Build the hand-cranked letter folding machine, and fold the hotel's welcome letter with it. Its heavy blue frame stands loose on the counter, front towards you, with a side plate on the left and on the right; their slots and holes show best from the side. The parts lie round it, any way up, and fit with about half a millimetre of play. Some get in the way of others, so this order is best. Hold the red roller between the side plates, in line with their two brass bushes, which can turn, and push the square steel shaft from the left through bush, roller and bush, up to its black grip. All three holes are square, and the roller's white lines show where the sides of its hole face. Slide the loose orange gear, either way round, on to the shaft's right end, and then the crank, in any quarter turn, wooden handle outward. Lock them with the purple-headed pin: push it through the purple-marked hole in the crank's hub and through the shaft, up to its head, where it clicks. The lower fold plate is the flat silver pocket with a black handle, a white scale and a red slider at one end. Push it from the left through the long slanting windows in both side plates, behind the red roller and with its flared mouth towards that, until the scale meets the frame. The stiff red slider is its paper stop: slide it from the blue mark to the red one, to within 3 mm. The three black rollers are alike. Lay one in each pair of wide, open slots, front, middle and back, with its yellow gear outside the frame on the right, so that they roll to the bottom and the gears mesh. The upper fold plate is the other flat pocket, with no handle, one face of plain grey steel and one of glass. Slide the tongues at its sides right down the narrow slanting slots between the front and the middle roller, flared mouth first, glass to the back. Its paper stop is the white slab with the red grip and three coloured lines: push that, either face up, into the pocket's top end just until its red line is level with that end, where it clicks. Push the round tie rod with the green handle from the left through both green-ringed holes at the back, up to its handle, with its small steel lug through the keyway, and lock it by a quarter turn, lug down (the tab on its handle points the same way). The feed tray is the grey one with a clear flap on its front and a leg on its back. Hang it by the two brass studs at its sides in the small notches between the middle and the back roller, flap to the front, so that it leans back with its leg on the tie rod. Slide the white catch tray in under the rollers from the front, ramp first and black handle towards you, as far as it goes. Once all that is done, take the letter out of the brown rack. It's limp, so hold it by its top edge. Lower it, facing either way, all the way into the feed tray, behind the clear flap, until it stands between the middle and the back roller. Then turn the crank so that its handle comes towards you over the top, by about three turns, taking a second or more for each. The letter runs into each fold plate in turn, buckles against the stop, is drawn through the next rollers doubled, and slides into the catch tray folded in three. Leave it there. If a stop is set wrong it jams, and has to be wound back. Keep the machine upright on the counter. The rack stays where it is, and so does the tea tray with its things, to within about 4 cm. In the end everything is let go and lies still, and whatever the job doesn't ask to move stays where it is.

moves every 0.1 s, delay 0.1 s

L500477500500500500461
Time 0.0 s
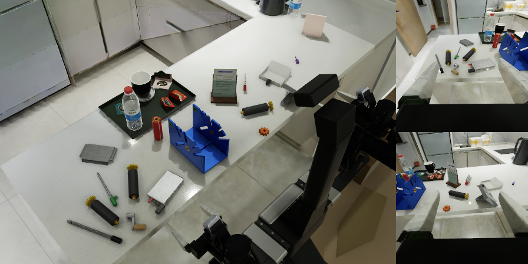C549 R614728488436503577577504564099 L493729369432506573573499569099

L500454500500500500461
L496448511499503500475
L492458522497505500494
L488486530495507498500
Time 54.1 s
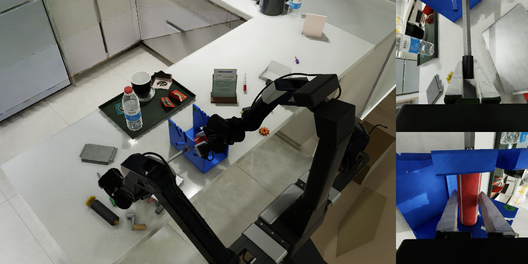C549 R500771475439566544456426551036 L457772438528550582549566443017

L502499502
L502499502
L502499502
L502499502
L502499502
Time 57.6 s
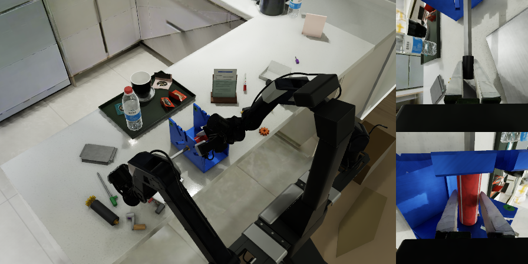C549 R501771476440566544456426551036 L459772441520551584549569447017

L512497506502505499490
L510497505502504499490
L509496503501503500490
L507496501
L505496500500502500490
L502497498500501500490
L496498495499498501490
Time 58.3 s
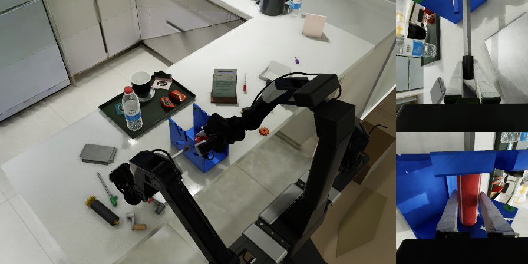C549 R501771476440566544456426551036 L461771441521551583548569446017

L493499494499497501490
L491499493498496501490
L491500494499497501490
L491500494
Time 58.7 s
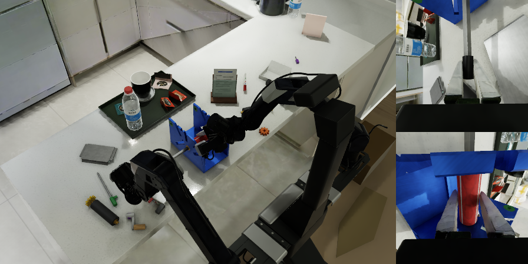C549 R501771476439566544456426551036 L461771441521552583548568445017

L491500495
L491500495
L491500495
L491500495
L492500495
L494500497
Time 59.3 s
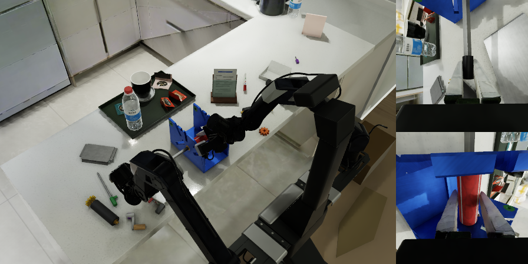C549 R501771476440566544456426551036 L461771440520552583548568445017

L496500499
L497500500
L497499500
L497499500
L498500500
L498499500
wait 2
L499500502
L499500503500501500490
L500500504501502500490
L501501505501503499490
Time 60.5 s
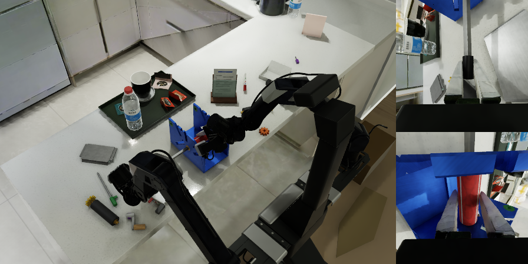C549 R501771476440566544456426551036 L460771440520552583548568445017

L505501507
L509501509
L512500510
L514500510
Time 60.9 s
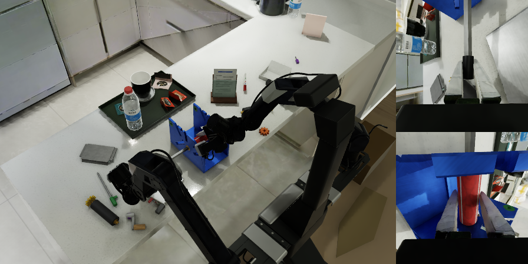C549 R501771476440566544456426551036 L459771441519553583549568445017

L516499510502503499490
L517499511502504499490
L520498513502505499490
L522498515502506499490
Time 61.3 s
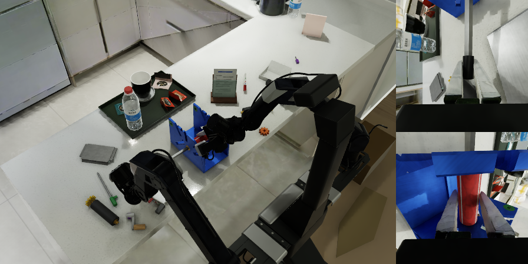C549 R501771476440566544456426551036 L459772441516553583551568447018

L522497514502507499490
L522497513503507499490
L522497513503508499490
L522496513503508499490
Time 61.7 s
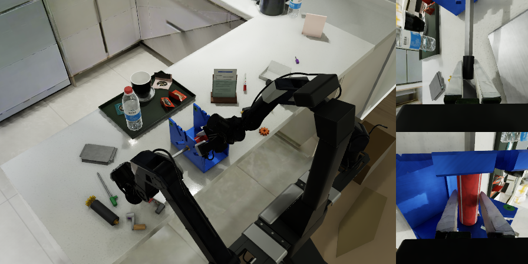C549 R501771476440566544456426551036 L459772442515554583551568447018

L523496513503508498490
L522497513503508498490
L522497513503508499490
L522496513503508499490
L522496513503508498490
L523496513502508498490
L523496513502508499490
L522496513503508499490
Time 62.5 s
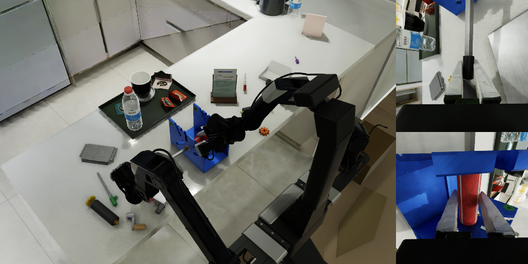C549 R501771476440566544456426551036 L458772442514554583551568447018

L523496513503508498490
L523496513503508498490
L500500500500500500490
hold
L502500501
L504499502
L504499502
L503498500500501500490
L502497498500500501490
L501497496499499501490
L500496495499498502490
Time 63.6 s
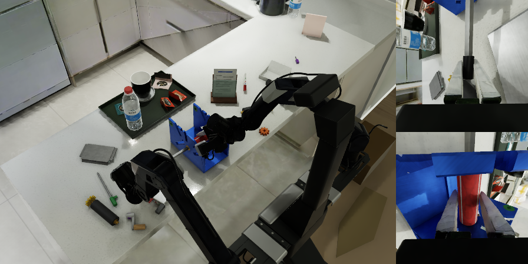C549 R501771476440566544456426551036 L459771441514555583551568447018

L499497496
L500499498
hold
hold
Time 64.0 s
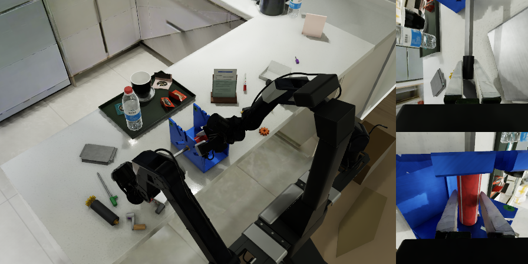C549 R501771476439566544456426551036 L458771440511555582551568447018

R501500500501500500518
R501500500501500500518
R502500501501501500512
R503502505
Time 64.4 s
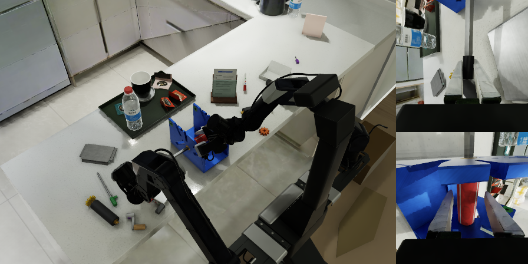C549 R500771475438566543456426551051 L458771440511555583551568447018

R503502504
R502501503
R501501502
R510491495
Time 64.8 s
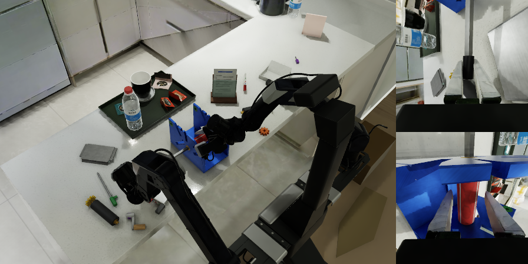C549 R500771475438565544457425550052 L458771440511555583551568447018

R519481488500500499500
R523473483
R521469480
R514482488
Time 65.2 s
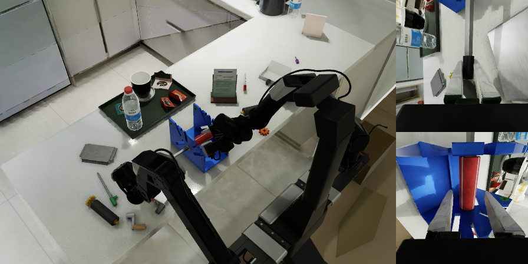C549 R507764471440566544456426551052 L458771440511555583551568447018

R506495495
R501501499
R501503500
R501502500
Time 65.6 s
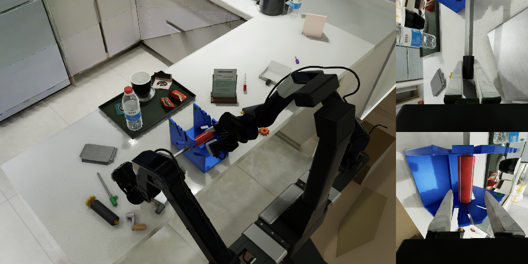C549 R509760469438566544456425550052 L458771440511555583551568447018

hold
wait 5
R500482500504492500540
R499463500508485501540
R499449501509484503531
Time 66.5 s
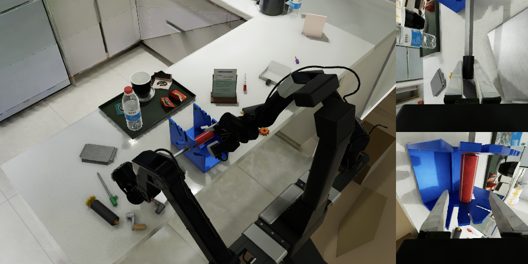C549 R511758468437566541447425540086 L458771440511555583551568447018

R497442502509484506512
R499462503498494506500
R501481505487504505500
R502493506484508503500
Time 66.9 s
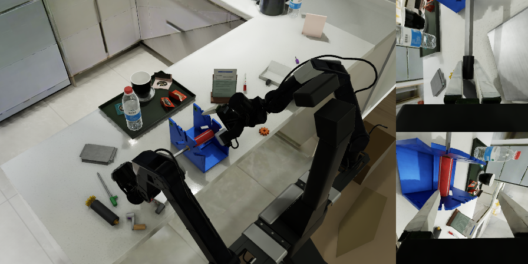C549 R510742469428560534449420533098 L458771440511555583551568447018

R502497506484510503500
R501497505484510504500
R501496505484509504500
R502495506484510504500
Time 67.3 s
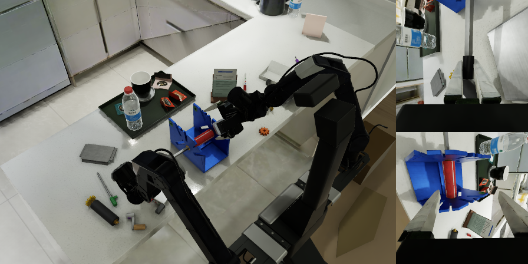C549 R511743470430566529458430558098 L458771440511555583551568447018

R502495506483510504500
R501495505483510503500
R501495506484511503500
R501495506485511503500
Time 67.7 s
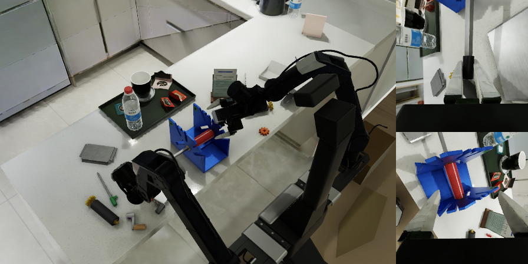C549 R512743472432570522474448581098 L458771440511555583551568447018

R502496505484510502500
R501496505484511502500
R501495506484511502500
R501495505484511502500
